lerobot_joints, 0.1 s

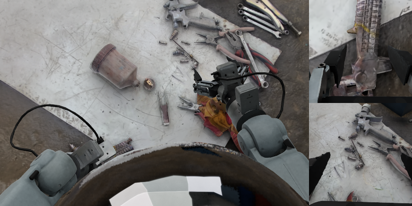R joints -83 73 21 94 13 -13 2, 415 -212 152, 80 13 -59, 14 -99 -2, 92. L joints 61 -53 20 -87 4 32 24, 238 116 24, 13 -31 -94, -93 -36 -1, 56. Camera 114 3 1249, 20 -4 -98, -20 -98 0
{"right_j1.pos": -82.7, "right_j2.pos": 73.4, "right_j3.pos": 20.6, "right_j4.pos": 93.7, "right_j5.pos": 13.5, "right_j6.pos": -12.6, "right_j7.pos": 1.6, "right_grip.pos": 100, "left_j1.pos": 61.2, "left_j2.pos": -53.4, "left_j3.pos": 19.9, "left_j4.pos": -86.9, "left_j5.pos": 3.8, "left_j6.pos": 32.3, "left_j7.pos": 24.3, "left_grip.pos": 60}

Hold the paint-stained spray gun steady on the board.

{"right_j1.pos": -82.7, "right_j2.pos": 73.4, "right_j3.pos": 20.6, "right_j4.pos": 93.7, "right_j5.pos": 13.5, "right_j6.pos": -12.6, "right_j7.pos": 1.6, "right_grip.pos": 100, "left_j1.pos": 61.2, "left_j2.pos": -53.9, "left_j3.pos": 20.1, "left_j4.pos": -85.9, "left_j5.pos": 4.0, "left_j6.pos": 31.5, "left_j7.pos": 23.7, "left_grip.pos": 54}
